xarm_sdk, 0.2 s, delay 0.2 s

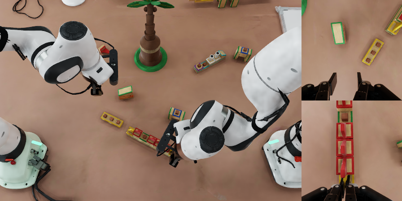R -23 -77 52, 12 23 -97, 89 -46 0, 6. L 202 208 164, 0 0 -100, -100 -7 0, 42. Camera -236 -6 1048, 40 2 -92, 0 -100 -2
right.set_servo_cartesian([-23.0, -76.8, 52.0, 179.7, -15.0, 62.4])
right.set_gripper_position(58)
left.set_servo_cartesian([201.7, 208.2, 164.1, -179.9, -0.1, -86.0])
left.set_gripper_position(399)

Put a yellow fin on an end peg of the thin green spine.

right.set_servo_cartesian([-23.6, -76.1, 46.6, 179.8, -14.8, 62.5])
right.set_gripper_position(0)
left.set_servo_cartesian([201.9, 208.3, 164.1, -179.9, 0.0, -86.0])
left.set_gripper_position(397)
